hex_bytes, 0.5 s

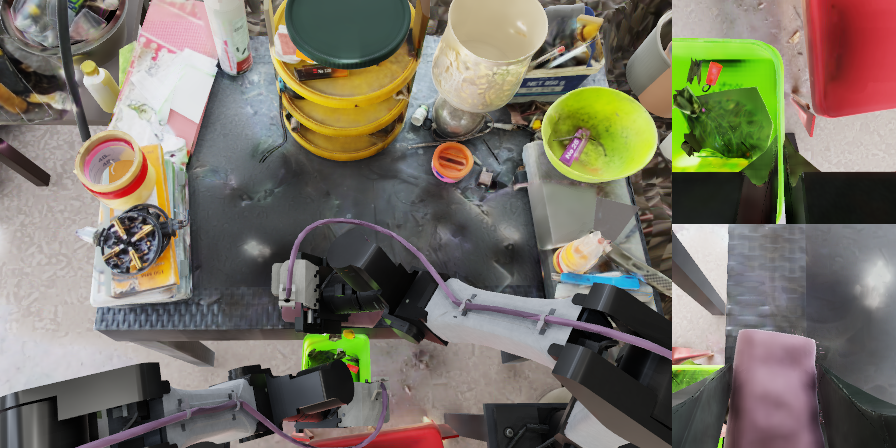R -47 780 160, -81 58 5, 0 -9 100, 62. L -1 872 2, 55 83 -4, 1 -5 -100, 1. Camera 815, 1 94 35, 100 -1 0

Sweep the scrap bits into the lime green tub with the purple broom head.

9A286E6607F17F8802BB5800800800800800800FFF
